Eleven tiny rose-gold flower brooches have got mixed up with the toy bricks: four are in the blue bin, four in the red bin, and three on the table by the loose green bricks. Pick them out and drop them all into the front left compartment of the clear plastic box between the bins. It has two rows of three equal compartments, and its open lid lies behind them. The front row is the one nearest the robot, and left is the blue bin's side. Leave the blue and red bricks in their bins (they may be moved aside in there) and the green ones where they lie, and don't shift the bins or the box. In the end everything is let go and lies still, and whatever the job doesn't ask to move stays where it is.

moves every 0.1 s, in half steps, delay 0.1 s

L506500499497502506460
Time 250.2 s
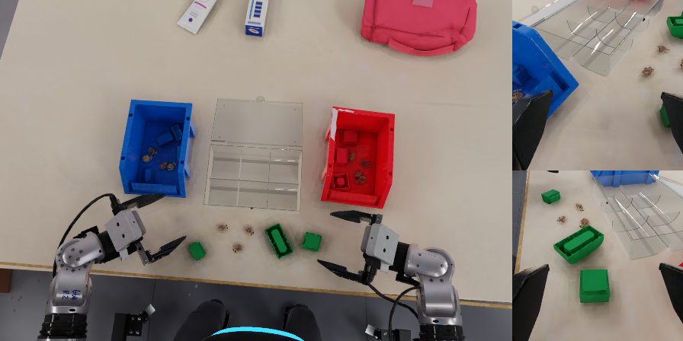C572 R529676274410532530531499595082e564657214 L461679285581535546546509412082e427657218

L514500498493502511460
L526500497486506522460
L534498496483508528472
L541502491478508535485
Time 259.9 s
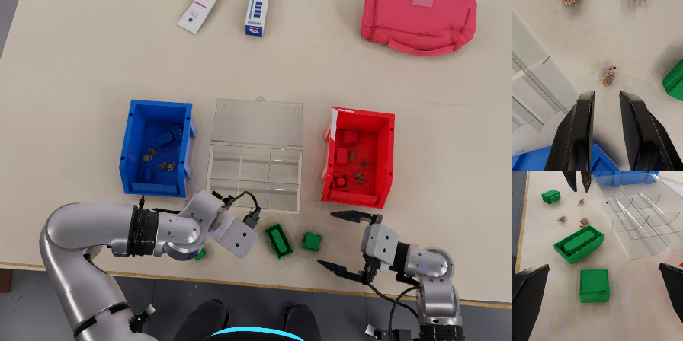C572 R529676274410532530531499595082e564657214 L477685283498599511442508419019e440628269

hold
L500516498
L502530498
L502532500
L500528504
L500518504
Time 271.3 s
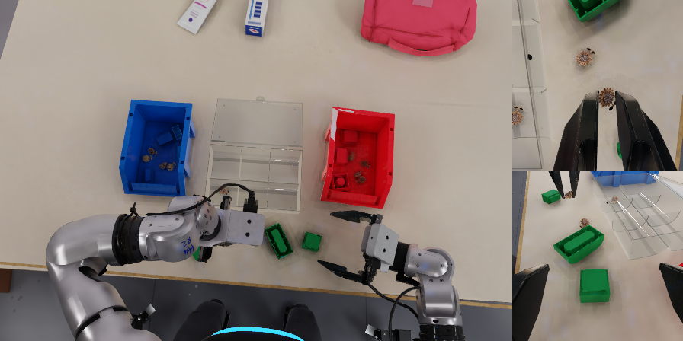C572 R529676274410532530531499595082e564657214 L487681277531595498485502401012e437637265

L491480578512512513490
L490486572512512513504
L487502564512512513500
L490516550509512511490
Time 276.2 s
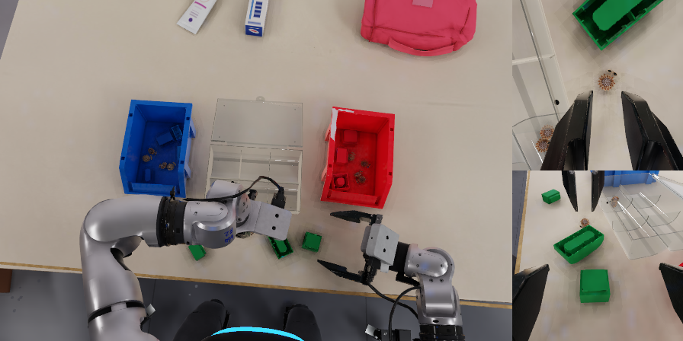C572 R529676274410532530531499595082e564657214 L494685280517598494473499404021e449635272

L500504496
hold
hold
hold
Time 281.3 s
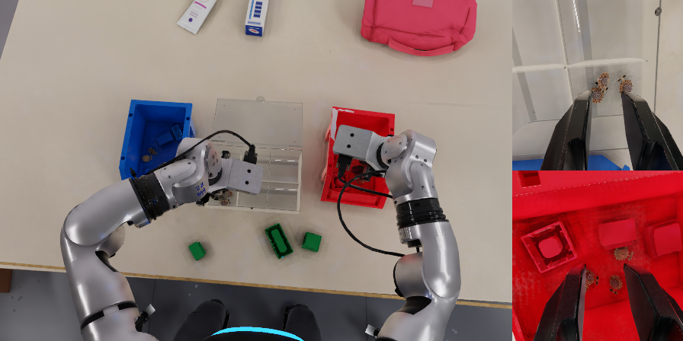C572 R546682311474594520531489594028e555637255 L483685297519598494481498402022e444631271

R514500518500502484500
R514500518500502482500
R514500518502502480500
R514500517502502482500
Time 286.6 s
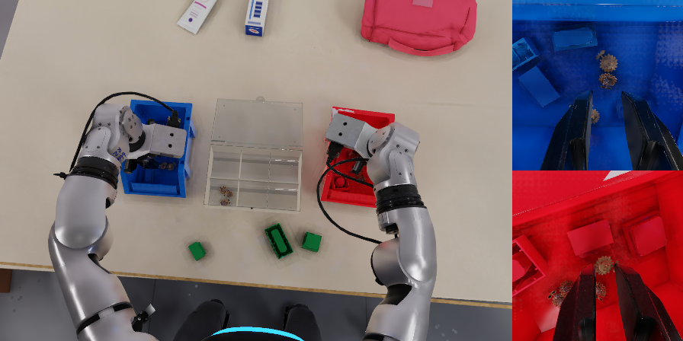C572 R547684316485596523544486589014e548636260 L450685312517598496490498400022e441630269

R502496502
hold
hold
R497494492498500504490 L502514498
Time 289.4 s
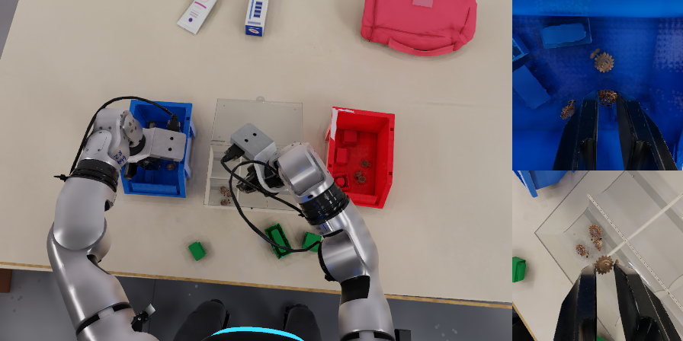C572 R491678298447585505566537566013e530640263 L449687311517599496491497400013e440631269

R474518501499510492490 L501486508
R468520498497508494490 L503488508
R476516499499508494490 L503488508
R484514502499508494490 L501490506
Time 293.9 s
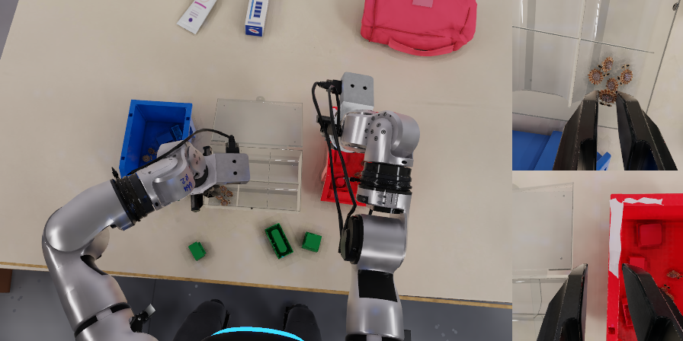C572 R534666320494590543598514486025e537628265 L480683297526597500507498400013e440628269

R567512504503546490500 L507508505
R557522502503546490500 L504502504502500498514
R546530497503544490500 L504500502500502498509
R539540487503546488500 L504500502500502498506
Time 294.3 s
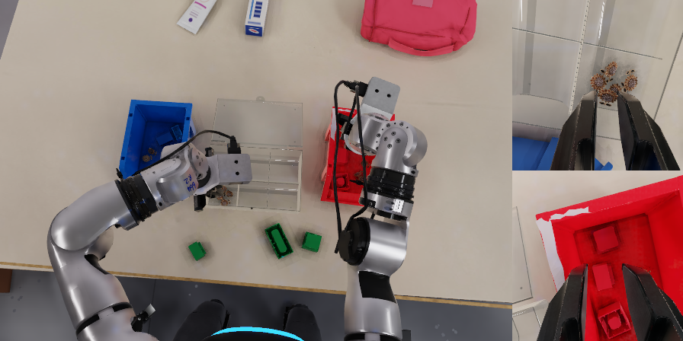C572 R544671320511590542591507460025e537633264 L481684298526597501509499400018e441630269

R534538484503544488500
R525520489505532491500e493540489
R523512487505526491500e496532486
R511512487503520494500
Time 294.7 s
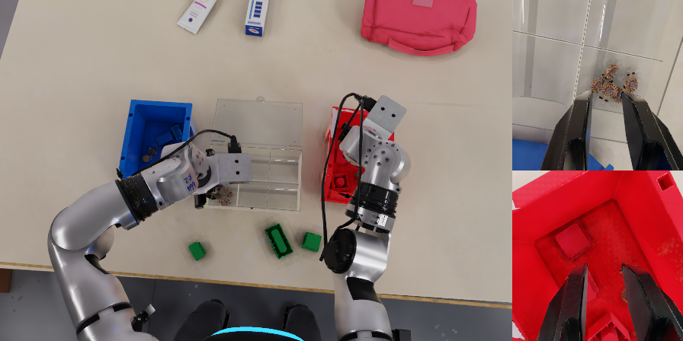C572 R549679316525589537580503440025e534643262 L481684298527596501509499400022e441630269

R509512487503520494500
R509510489504516496500
R509506491504512496500
R507502493504510496500
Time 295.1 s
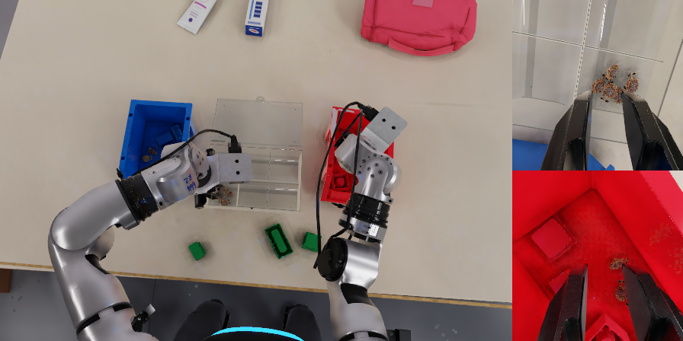C572 R550682313531589535573501431025e532648260 L481684298527596501508499400022e441630269

R505502493502508496500
R505504491502508496500
R507504489502510496500
R507504491502508496500
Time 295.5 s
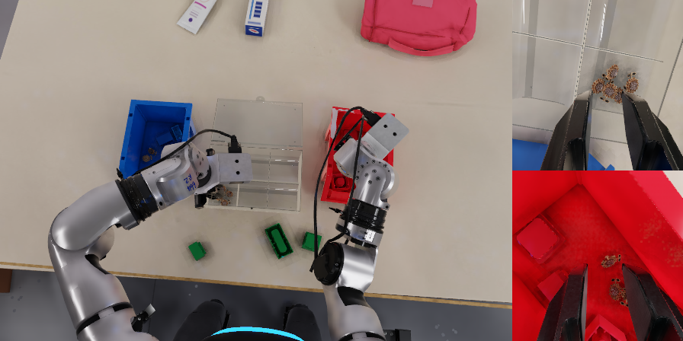C572 R550684311534588533569501427025e531650258 L481684298527596501508499400022e441630269

R506500497502506496500
R504496500
R502496502
R500496502
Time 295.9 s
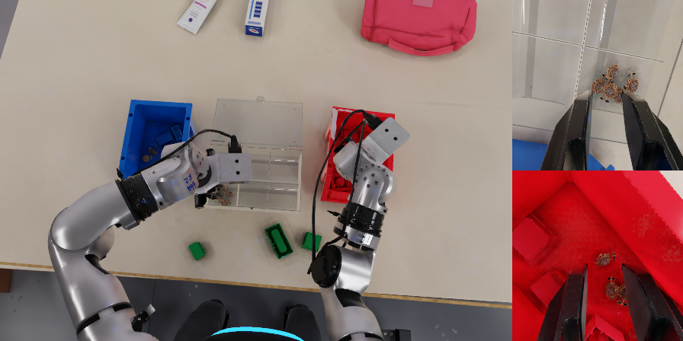C572 R551684311535588533566502425025e530651258 L481684298527596501508499400022e441630269

hold
hold
hold
hold
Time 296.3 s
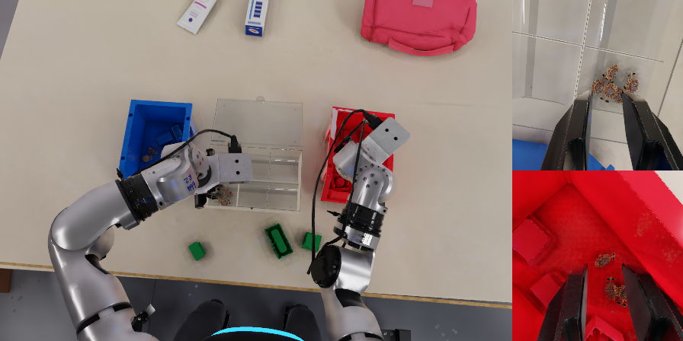C572 R551684311536588533566501425025e530651258 L481684298527596501508499400022e441630269

hold
hold
hold
R502512500 L496492502500498500500
R506524499 L492482503
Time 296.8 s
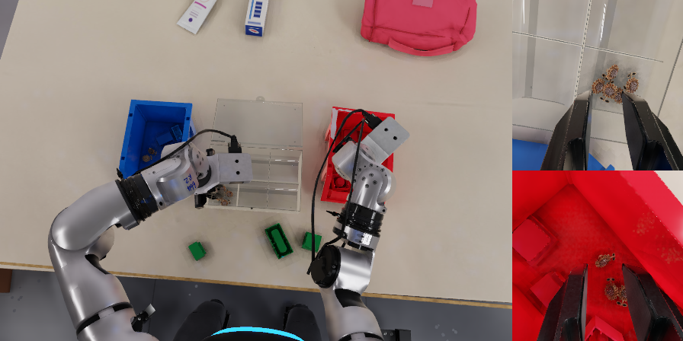C572 R551684311536587533566501425025e530652257 L481684298527596501508499400022e441629269

R508530499 L483466508502494500500
R512528501 L475454513502490498500
R508520501 L465444514500488496500
R506516501 L457440515499486494500
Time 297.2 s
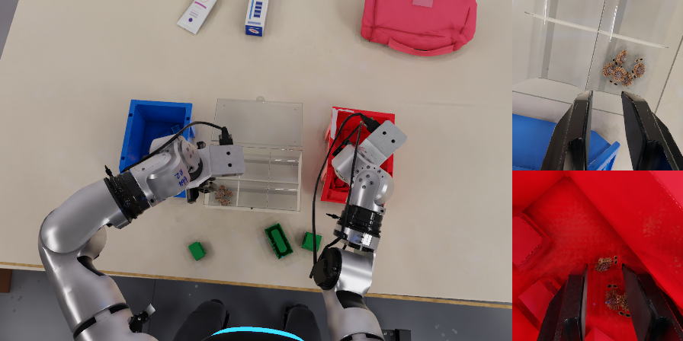C572 R552688311536587533567501425025e531652257 L477679300527596504513500401022e439626268

R506510499 L467458512500490496500
R506506497 L461466513500488496500
R506504497 L450464518500486496500
R506504497 L452468518502486496500
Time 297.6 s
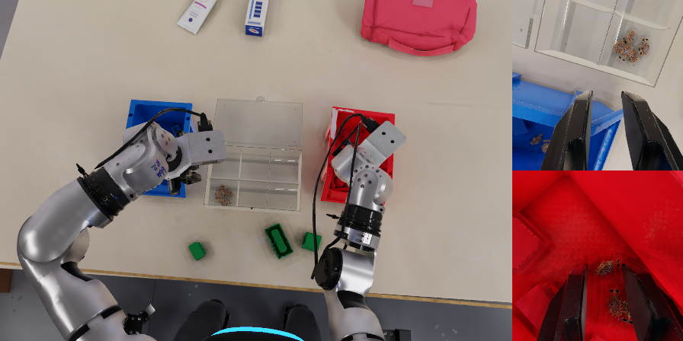C572 R552689311536587533567501425025e532652257 L470671303529596505520499402022e435622266

R506504495500500500482 L446492520502484498500
R506504495498500500482 L436510521500482498500
R504502496498500500492 L442512521500484498500
R502506496 L456532521502484498500
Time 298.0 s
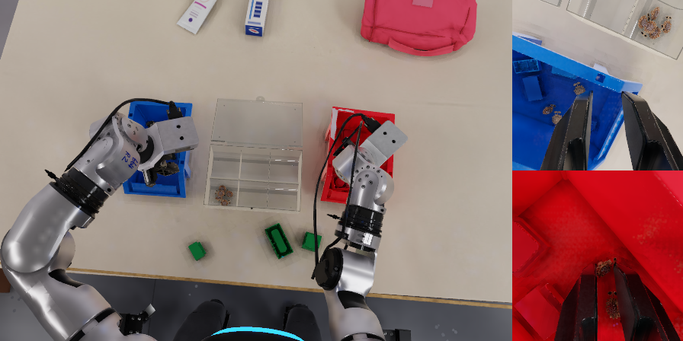C572 R552689311536587534567501425012e532652257 L461669306530595508530499405022e432621263

R500506496 L468552518502484498500
R500506496 L476548517502486498500
R500506496 L488538516502488496500
R500506496 L491536513502490496500
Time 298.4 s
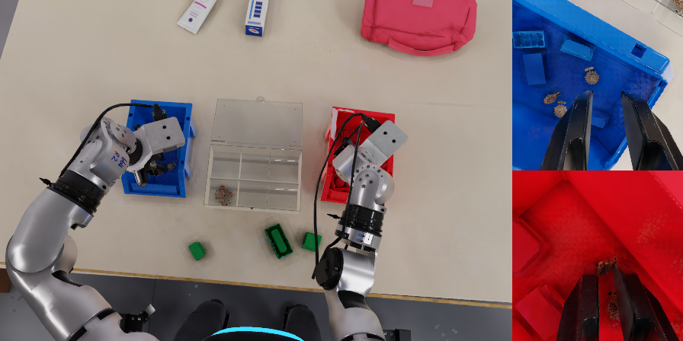C572 R552689311536587534567501425011e532652257 L455678309530595510537498407022e431625263

R500504496 L493532509502490498500
R497494494 L495524509502492498500
R495486494 L495520507502494498500
R495486494 L496514504
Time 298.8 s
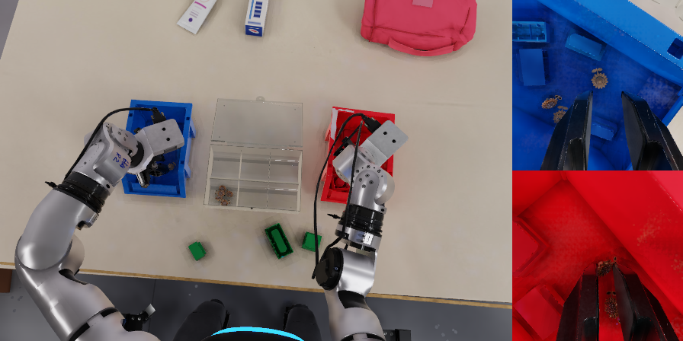C572 R553689311537587533567500425011e532652257 L454683310530595512541499409022e432628263

R494482501 L498506502
R494476503
R493472505
R493468507508500501500
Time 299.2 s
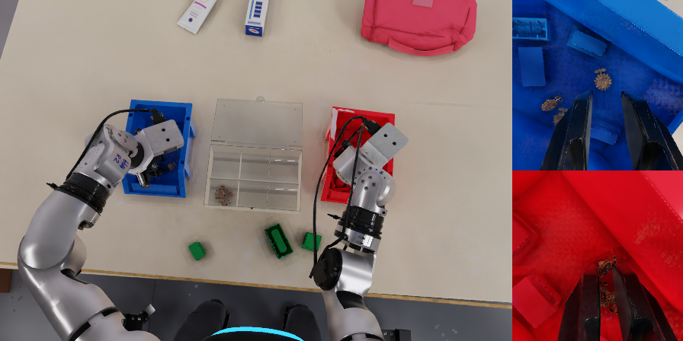C572 R552688309536588530566498425010e531653257 L454685310530594513542499409022e432629264

R493468509508500499500
R493468511508500499500
R495474511506500499500
R495478513506500501500
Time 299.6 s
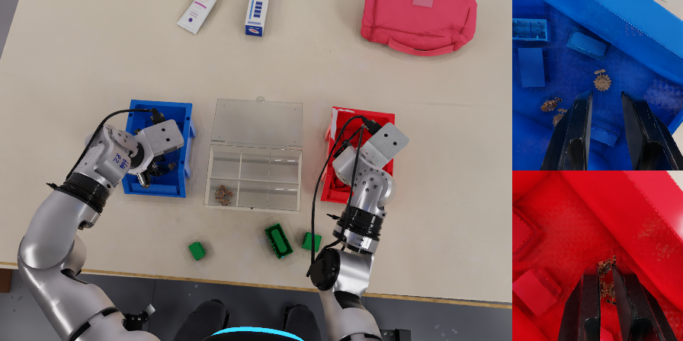C572 R552686308537588530566498425010e530653257 L454685310531594513543499409022e432629264

R495480513508500501500
R495482513508500501500
R495482513506500499500
R495484511
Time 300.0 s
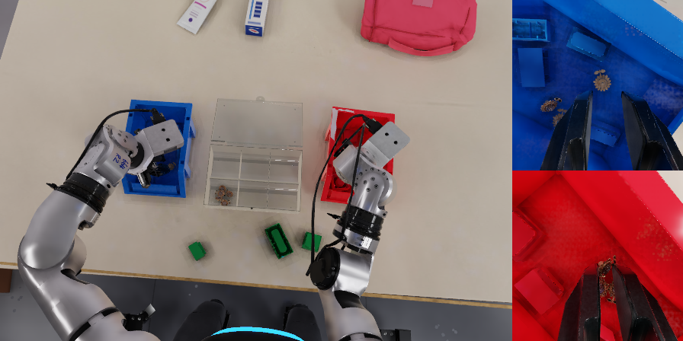C572 R552685308536588531566499425010e530652257 L454685310531594513543499410022e432629264

R497486508
R496494504
R498494504
R500494504
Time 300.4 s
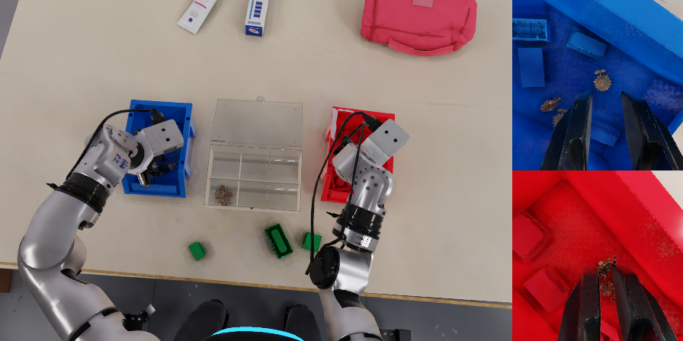C572 R551684309536588532566500425010e530652257 L454685310531594513543499410022e432629264

hold
hold
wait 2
R496490500504494496500 L500512504
R490480499507490491500 L503526510
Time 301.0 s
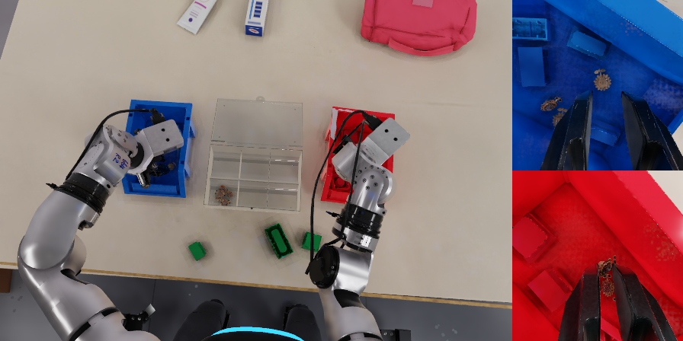C572 R551683310537587533566500425010e529652257 L454685310531594513543499410022e432630264

R485462494514484484500 L505530509
R483452488516478480500 L507526507
R470440485520472478500 L503518506
R456436487519468476500 L502512504
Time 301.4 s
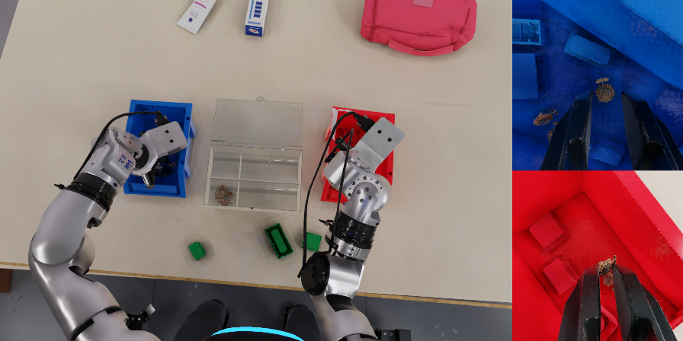C572 R548676309540581543574500432010e526655255 L455689311532594513543498410022e434632265

R465458490512476484500e463506490 L500506502
R457474497505480489500e461496494 L500506500
R443486498499482494500 L500506500
R428488502500480496500 L500506500
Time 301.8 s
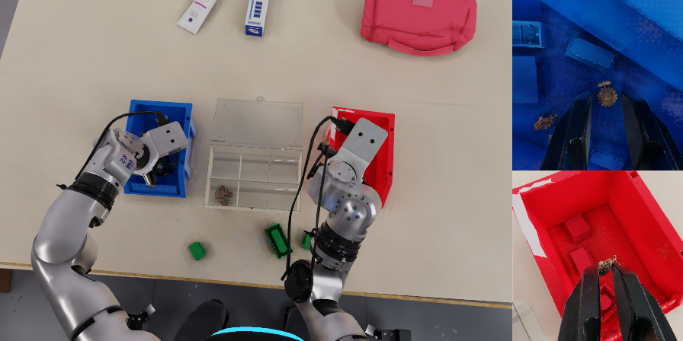C572 R540668308539573556583498444010e520655254 L455690312532594513543498410022e435632265

R450492502500486496500 L500506500
R450494504498486496500 L500506498498500502486
R436494505496484498500 L502506498498500502486
R416496508494480499500 L503504494496500500493
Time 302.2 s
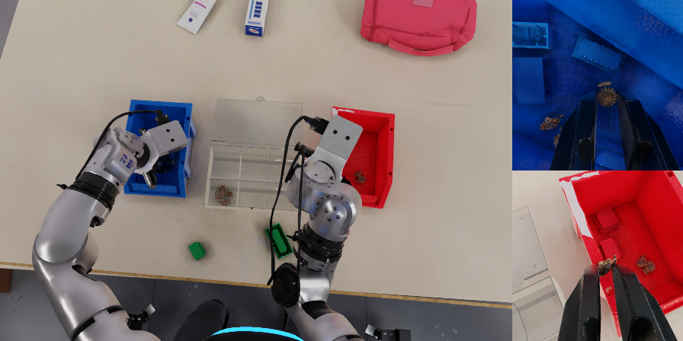C572 R530666309534572560588498453010e515654253 L455690313531594515543500410014e435633265

R442500505494486499500 L503504494496500500495
R444504506494484497500e471484497 L501504494498500500495
R431504510494478499500e470480497 L502504496498500500495
R423504509492474499500 L502504496
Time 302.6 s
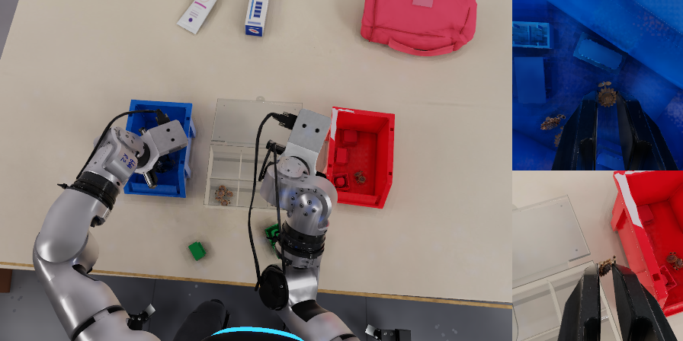C572 R518664311527573562593497463010e510651253 L455690313530594515544500410013e435633265

R427514514490466501500 L502504496
R430520520489460505500 L502504496
R431530510485456508500 L497494494
R429536496485454510500 L495484493
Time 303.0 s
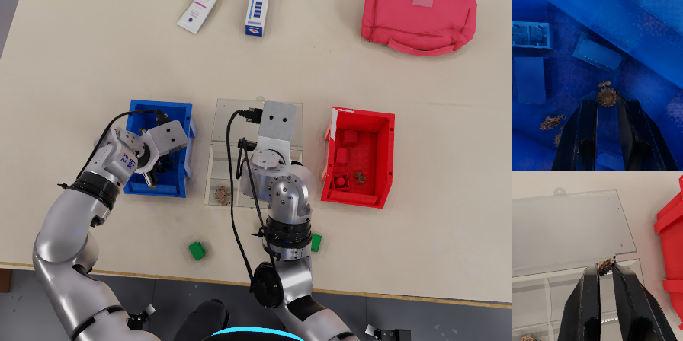C572 R506665314513576563598498482010e508647255 L455690313530594515544500410013e435632265

R431542478483454512500 L493468493
R436544469481456512500 L488454499
R437550457477460513500 L495458507
R440552451475462511500 L499472508506500497490
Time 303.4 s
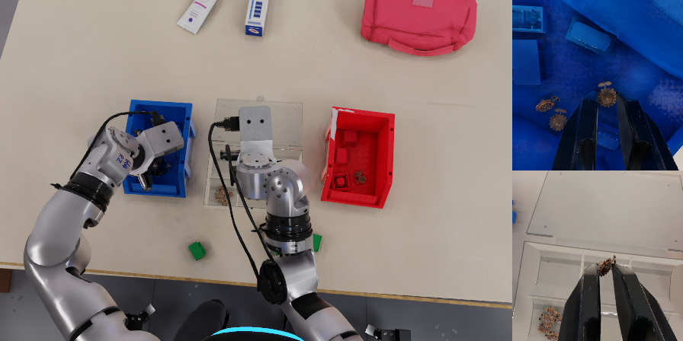C572 R496671312492582557600504508010e510647256 L453687310529595512544498410013e433630264

R455540461481474508500 L503484510
R457534461483476508500 L501484512506500497490
R466532464483482506500 L501484512506500497490
R467532461483482506500 L501484512506500497490
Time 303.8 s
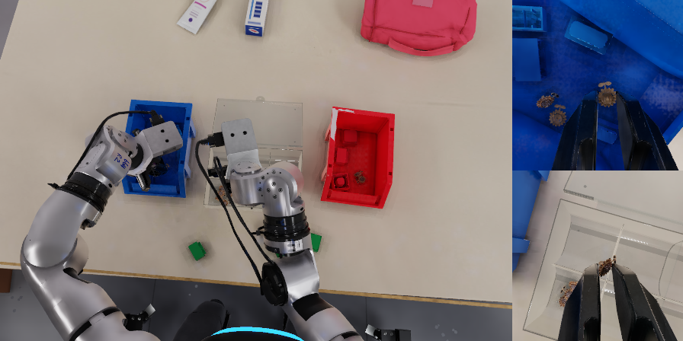C572 R488676306479586546597511523010e511648255 L453686310529595511543497410013e433630264

R474528467484486504500 L501488510
R481520474488490503500 L501492506
R488518479490494501500 L498494504
R488518479490494503500 L500496504
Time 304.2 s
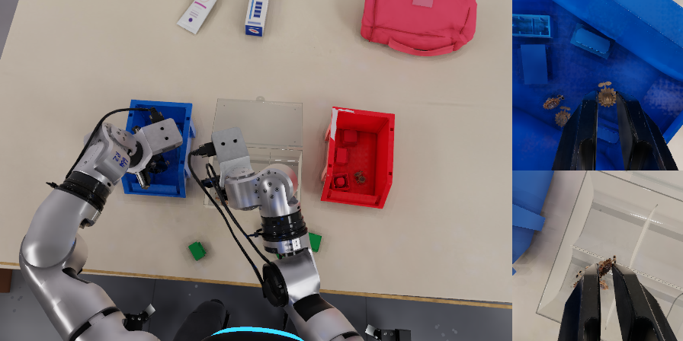C572 R484679302475589539595514530010e512649255 L453685311530594513543498410013e433629264

R490520481490494501500e512508501
R488518479490494503500e514508500
R485518478490494503500
R486516480490496503500
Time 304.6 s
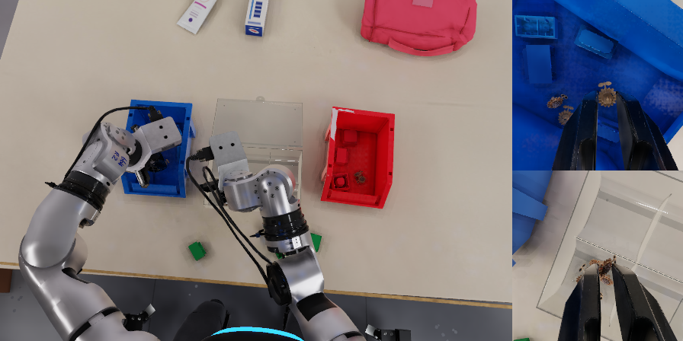C572 R484681300474590536594514532010e513649256 L453684311530594513543499410013e433629264

R488512483492496503500
R492510487494498503512
R493506491496498502512
R495506493496500502507
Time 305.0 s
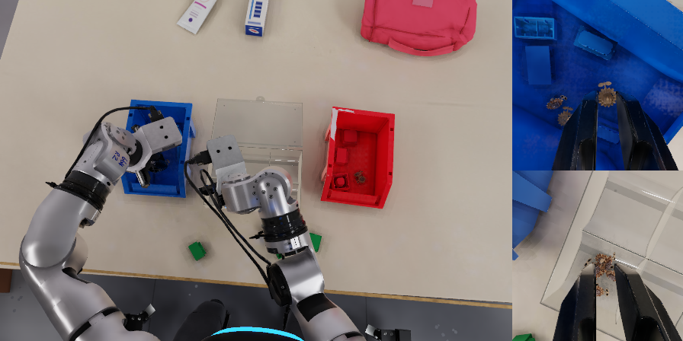C572 R483683299474591533593515533017e513650255 L453684311531594513543499410013e433629264

R495504494
R495504494
R495504494
R498504496
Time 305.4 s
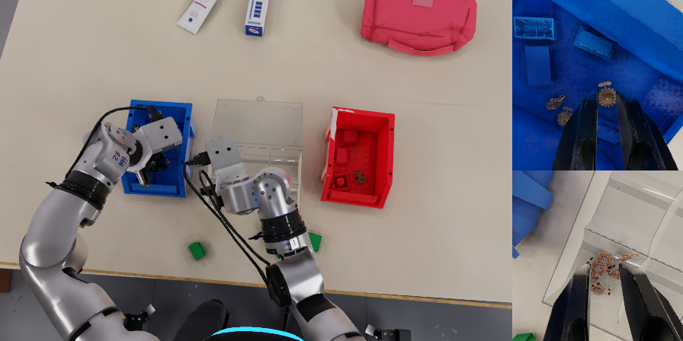C572 R482683298474591533593515533021e513650255 L453684311531594513543499410013e433629264

Re508502503
hold
R498500496
hold
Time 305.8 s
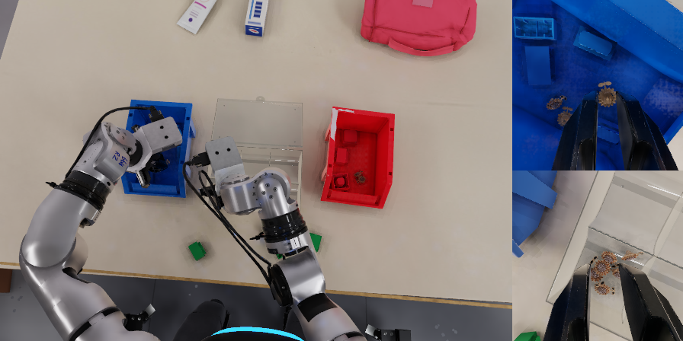C572 R482683298473591532593517533021e514650255 L453684311531594513543499410013e433629264

hold
hold
hold
hold
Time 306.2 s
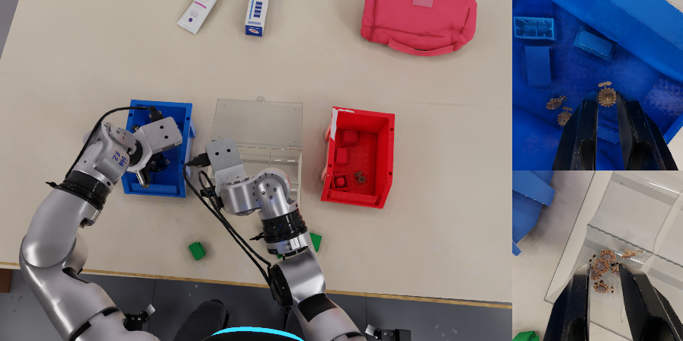C572 R482683298473591532593516533021e514650255 L453684311531594513543499410013e433629264

hold
hold
hold
R508490515500498498500
R515480528
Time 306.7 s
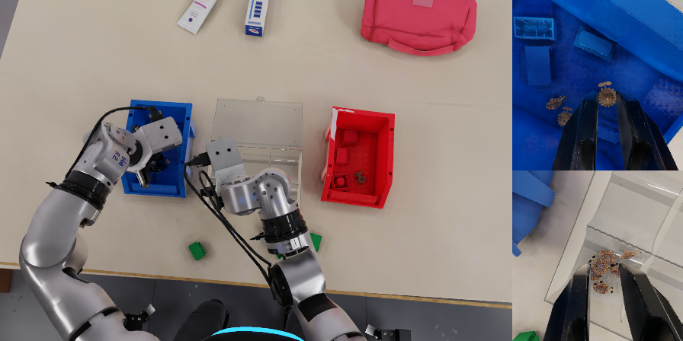C572 R482683298473591532593516533021e514649256 L453684311531594513543499410013e433629264

R533472539499496494500 L501488494
R549474541499496492500 L501476488498500502490
R548480535497496490500 L503472488
R554484528497496490500 L507466477494502503490
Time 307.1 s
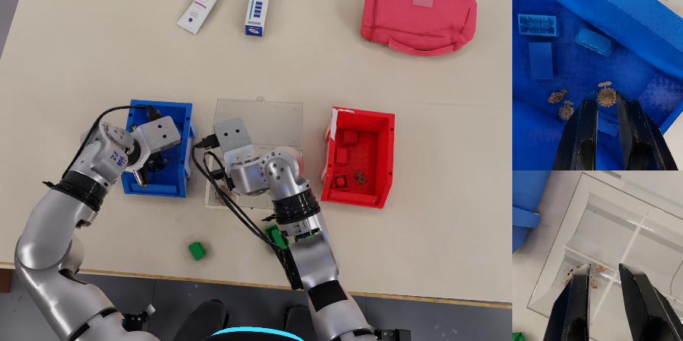C572 R488677305475591533593513535021e519642261 L453682311530595513544499410013e432627263

R564488527497498490500 L508462467493502505490
R576484529497498490500 L511456458491502505490
R548490517497498492500e527456511 L508474467492502503490
R552490512497498492500 L518480460492502503490
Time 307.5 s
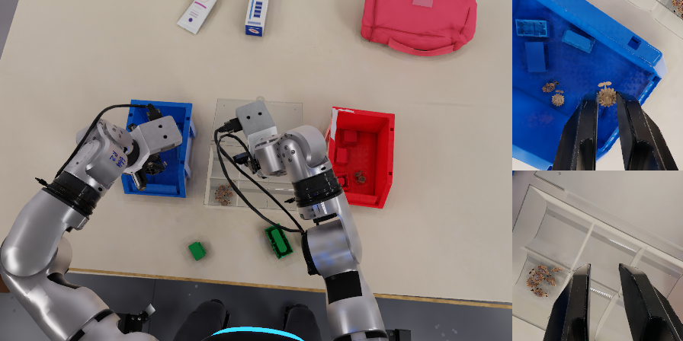C572 R499674311479593531593508537021e525633265 L454674306528596511543498410013e430623262

R555488510495498494500 L530480450492502503490
R576478515497498492500 L540472441494502503490
R556486512499500492500 L528482461
R559486507499502490500 L539496475500498498490
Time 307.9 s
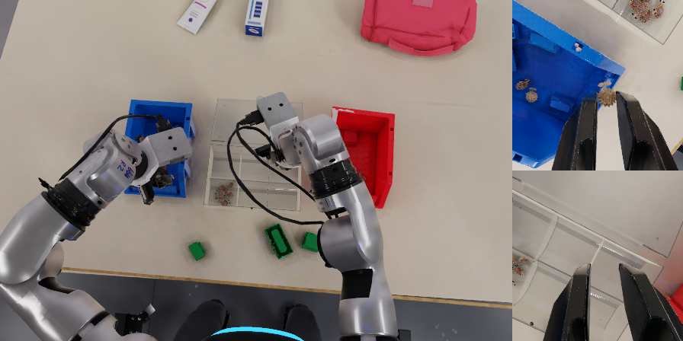C572 R509672312482594529592506539021e529627266 L459670298526596506541494409013e429621261

R565480505497502492500 L557506489503496494490
R585472506499502488500 L573508488505496491490
R559480503499500490500 L545504491503496494490
R556482498497500490500 L541510503507494491490
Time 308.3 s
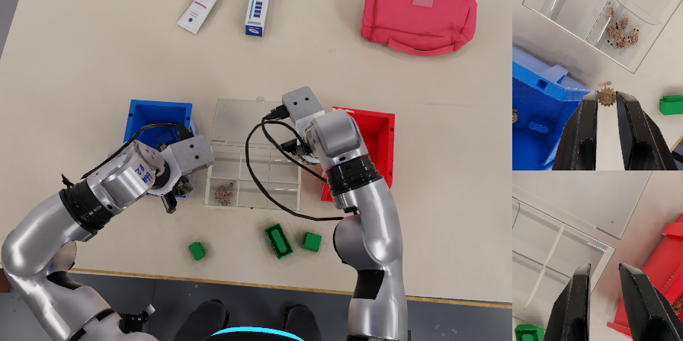C572 R520670313486595527592502539021e533623266 L469671296529595508542494410013e431624263

R566480494497502490500 L544520517513492488490
R586476492496502486500 L559528521516490484490
R558482495497502490500 L536514518513490488490
R553498490495500489500 L526516513511488489490
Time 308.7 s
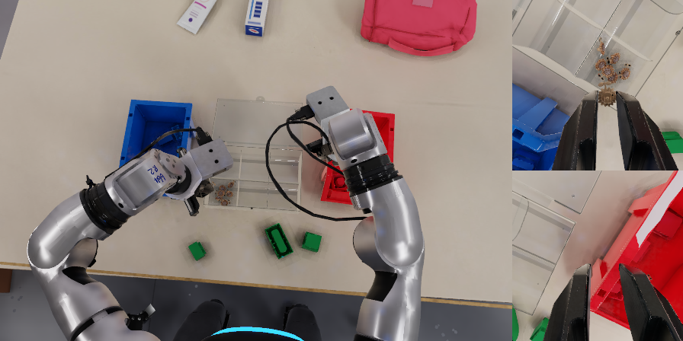C572 R531668311491597523592499539021e538621265 L478675297535592515545497411013e434631265

R563514487495502489500 L521526510513486488490e499528492
R579520483492502485500 L531534505513486486490e499534490
R560532483492500487500e525504491 L522526501511488489490
R547536489495502489500 L514526496507490493490
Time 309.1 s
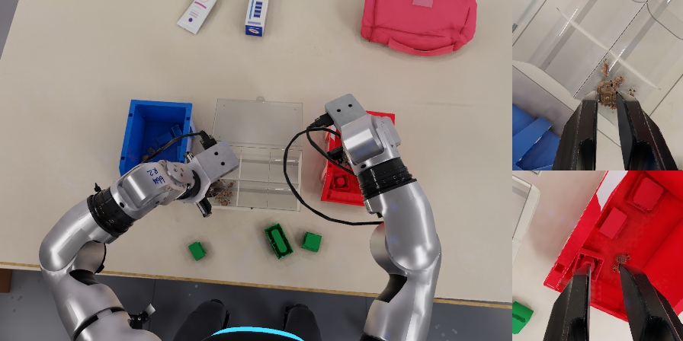C572 R541671308498598518591494541021e543622264 L482680299539589524553500415013e435637264

R535538490495502494500 L510516497506492495490
R530530495497502494500 L510512497506494495490
R526518499 L507508495
R524512501502504496500 L506504495
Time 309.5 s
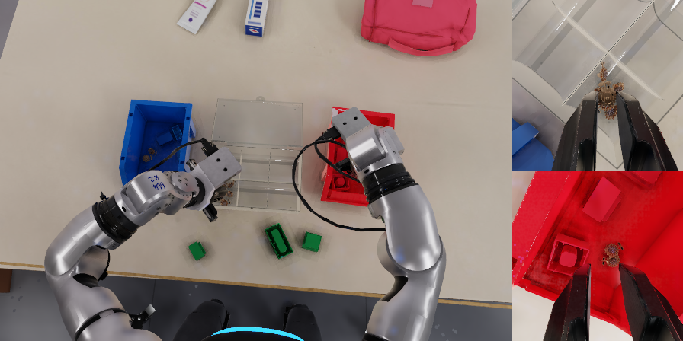C572 R546678305502599513590492542021e544624263 L483684299539587529558501418013e434641262

R522508501502504496500 L506500495
R520506502502504496500 L506500495
R518506502502504496500 L504500496e496490500
R518506502502504496500 L504502496e496488500
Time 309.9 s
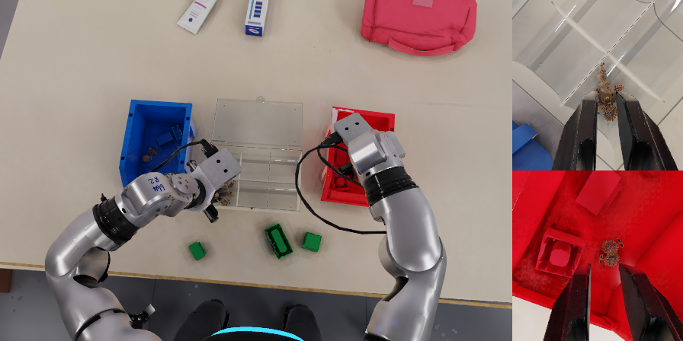C572 R547681304503599511590492543021e545626263 L483684299540587530558502418013e434641262

R520506502502504496500 L502502496
R519504504504504496500 L502502496
R517498506504504498500 L500500500500500500514
R513494507504506498500 L498500500500500500509
